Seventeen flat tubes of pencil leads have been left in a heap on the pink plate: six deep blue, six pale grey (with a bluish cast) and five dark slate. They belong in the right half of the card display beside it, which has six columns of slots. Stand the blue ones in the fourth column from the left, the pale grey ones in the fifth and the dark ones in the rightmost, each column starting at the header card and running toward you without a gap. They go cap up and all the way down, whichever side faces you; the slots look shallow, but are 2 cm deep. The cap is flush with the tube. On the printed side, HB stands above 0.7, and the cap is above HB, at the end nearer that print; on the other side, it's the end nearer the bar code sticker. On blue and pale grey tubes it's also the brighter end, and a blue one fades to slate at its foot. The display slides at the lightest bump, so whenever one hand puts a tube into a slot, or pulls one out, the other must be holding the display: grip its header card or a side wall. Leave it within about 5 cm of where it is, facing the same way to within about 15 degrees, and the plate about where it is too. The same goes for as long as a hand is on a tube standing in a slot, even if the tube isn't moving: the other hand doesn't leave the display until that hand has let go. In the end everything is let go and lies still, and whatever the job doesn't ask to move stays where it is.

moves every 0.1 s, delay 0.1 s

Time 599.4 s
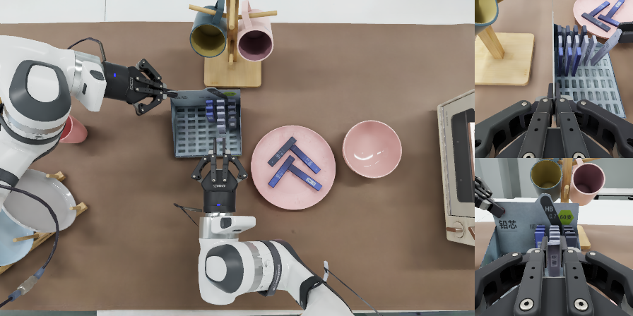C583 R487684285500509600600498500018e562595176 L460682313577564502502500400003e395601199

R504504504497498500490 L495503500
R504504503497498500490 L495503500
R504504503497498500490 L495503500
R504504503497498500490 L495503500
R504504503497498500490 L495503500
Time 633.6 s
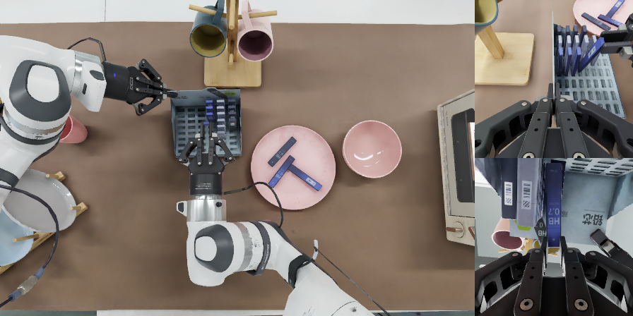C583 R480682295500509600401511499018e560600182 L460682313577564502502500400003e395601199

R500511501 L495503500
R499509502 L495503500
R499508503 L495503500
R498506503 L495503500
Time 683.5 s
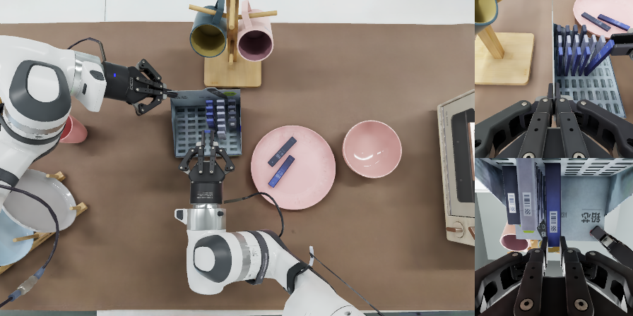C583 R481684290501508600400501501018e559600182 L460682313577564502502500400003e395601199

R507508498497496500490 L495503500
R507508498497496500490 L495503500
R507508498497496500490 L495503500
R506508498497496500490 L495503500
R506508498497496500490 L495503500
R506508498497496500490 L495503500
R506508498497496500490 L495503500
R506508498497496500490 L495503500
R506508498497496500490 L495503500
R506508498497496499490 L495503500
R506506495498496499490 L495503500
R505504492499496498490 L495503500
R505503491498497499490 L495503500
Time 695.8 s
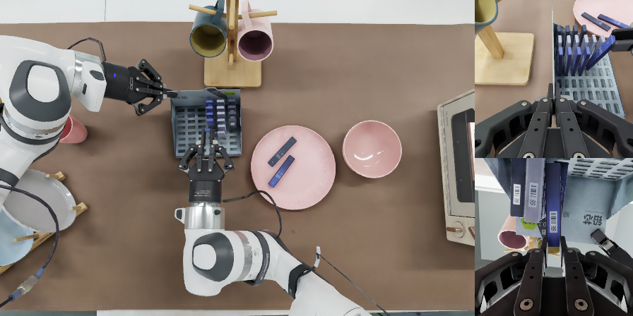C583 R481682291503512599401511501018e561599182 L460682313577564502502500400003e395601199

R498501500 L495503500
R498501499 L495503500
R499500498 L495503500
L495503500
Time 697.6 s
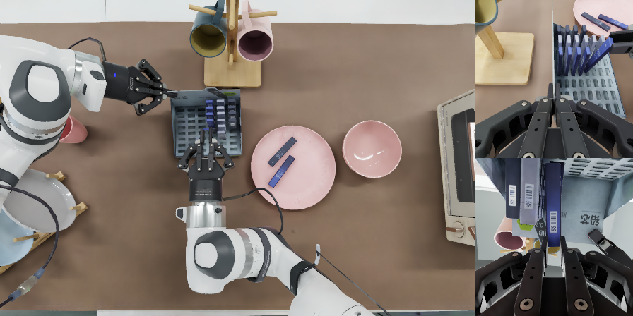C583 R480682291500511599401510499018e561599182 L460682313577564502502500400003e395601199

R502509498 L495503500
R501508498 L495503500
R501506499 L495503500
R500505499 L495503500
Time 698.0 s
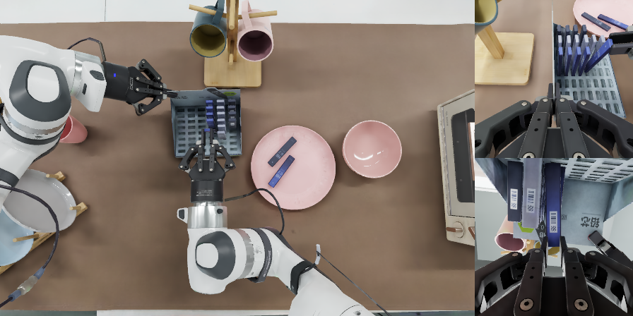C583 R481683291500512599401510499018e561599182 L460682313577564502502500400003e395601199

R500504497 L495503500
R501504495 L495503500
R501504493 L495503500
R501503491 L495503500
R500503492500501502490 L495503500
R499503493500500504490 L495503500
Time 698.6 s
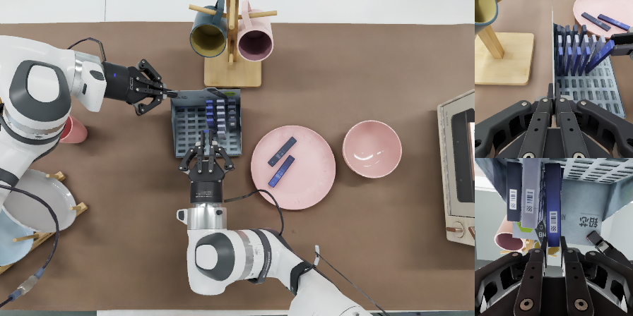C583 R480683290500511599401510498018e561599182 L460682313577564502502500400003e395601199

R498503495500500505490 L495503500
R498503497500500506490 L495503500
R499503497500500505490 L495503500
R499503498500500504490 L495503500
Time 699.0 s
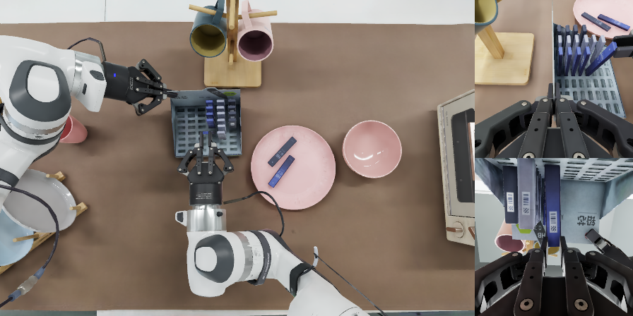C583 R480684289499511599400505498018e561599182 L460682313577564502502500400003e395601199

R501503498 L495503500
R503504498 L495503500
R506504498 L495503500
R506504499 L495503500
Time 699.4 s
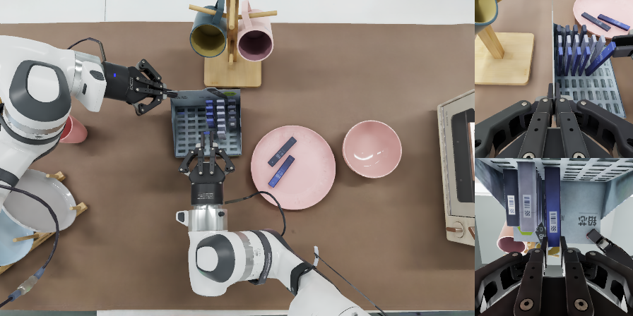C583 R480684289499511599400503498018e561599182 L460682313577564502502500400003e395601199

R506503499499500501490 L495503500
R506502500 L495503500
R505501501498500501490 L495503500
R505500502 L495503500
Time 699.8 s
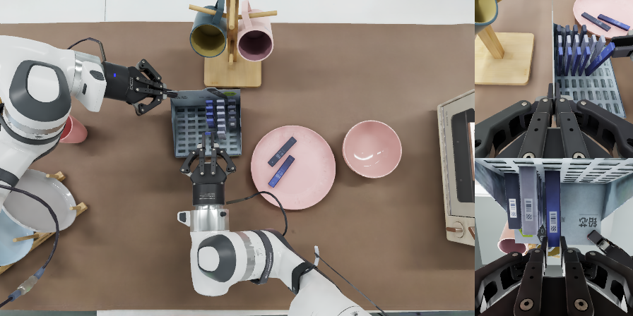C583 R481685289498511599400502498018e561599182 L460682313577564502502500400003e395601199

R505500502 L495503500
R505499502 L495503500
R505499502 L495503500
R505499502 L495503500
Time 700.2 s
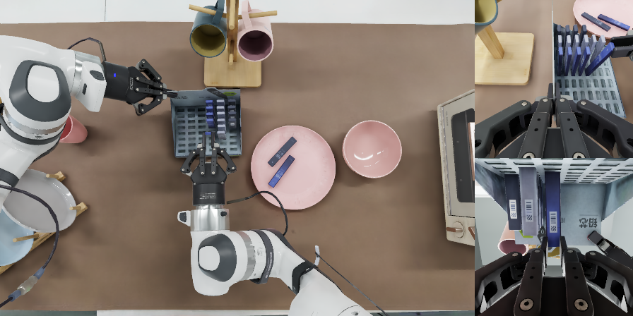C583 R481685289498511599400502498018e561599182 L460682313577564502502500400003e395601199

R505499501 L495503500
R504499500 L495503500
R504499500 L495503500
R504499499 L495503500
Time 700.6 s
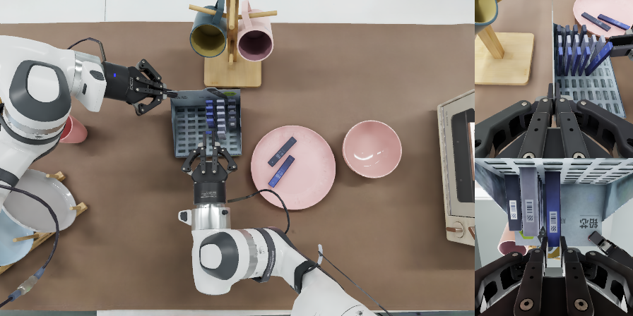C583 R481685290497513599400501497018e562599182 L460682313577564502502500400003e395601199

R503500499 L495503500
R503500499 L495503500
R502500499 L495503500
R502500500 L495503500
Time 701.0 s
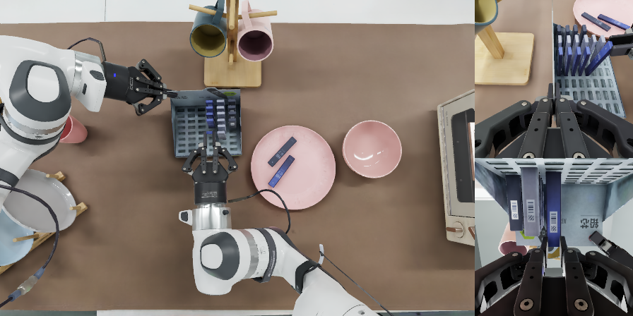C583 R481685290497513599400501497018e562598182 L460682313577564502502500400003e395601199

L495503500
L495503500
L495503500
L495503500
L495503500
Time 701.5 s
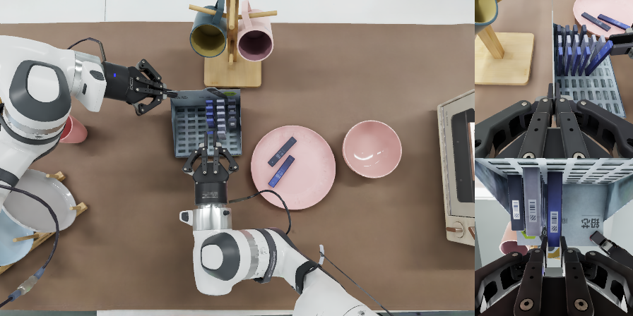C583 R482685290498513599400501498018e563598182 L460682313577564502502500400003e395601199

L495503500
R500500504495500500490 L495503500
R501500508491500501490 L495503500
R500500512486500501490 L495503500
R500500515483501500490 L495503500
R500500512486501500514 L495503500
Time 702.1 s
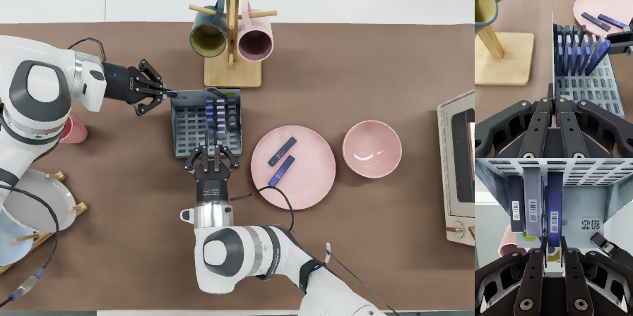C583 R482685291496519598400500496018e564597182 L460682313577564502502500400003e395601199

R499501508491502499514 L495503500
R498502505495502500514 L495503500
R496502502496501500509 L495503500
R492502500496501501500 L495503500
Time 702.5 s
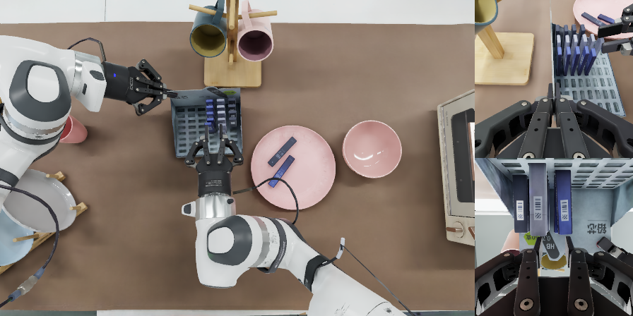C583 R484685294497525597400501497031e566596182 L460682313577564502502500400003e395601199

R491502499496500501500 L495503500
R490501499497500501500 L495503500
R491500500 L495503500
R494501501 L495503500
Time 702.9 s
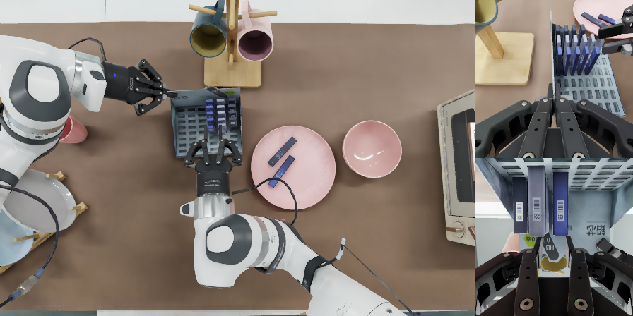C583 R483685293498528596400500498032e567596183 L460682313577564502502500400003e395601199

R496502501 L495503500
R497503501 L495503500
R498494489498500500500 L495503500
R499485478496500501500 L495503500
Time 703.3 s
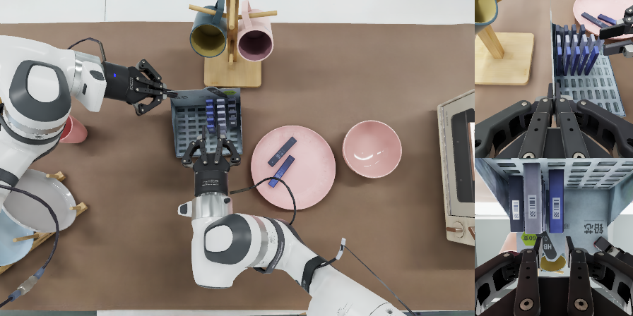C583 R482685293498529596400500498032e567596182 L460682313577564502502500400003e395601199

R502477472489502503500 L495503500
R508468469484502505500 L495503500
R518469472481503507500 L495503500
R529474477480504509500 L495503500
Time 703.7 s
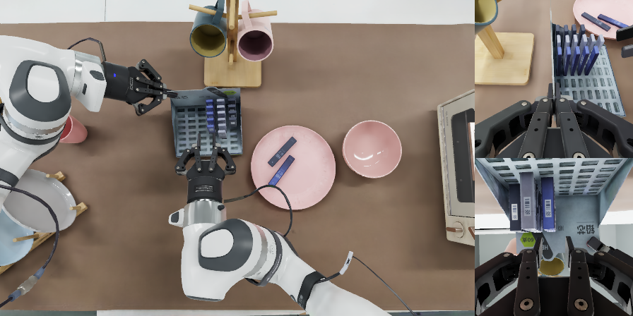C583 R480681287499542591400496500032e569593179 L460682313577564502502500400003e395601199

R540486480479506509500 L495503500
R545496480479507509500 L495503500
R546504479479507509500 L495503500
R545508478479508508500 L495503500
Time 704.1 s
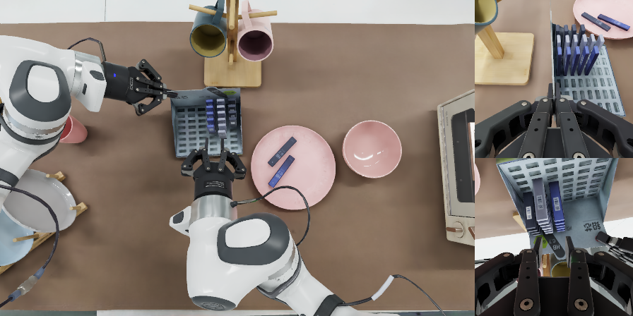C583 R486676283497562579401486508032e576587173 L460682313577564502502500400003e395601199

R545512477479509508500 L495503500
R545514477479509507500 L495503500
R545517476479510506500 L495503500
R545519476479511505500 L495503501
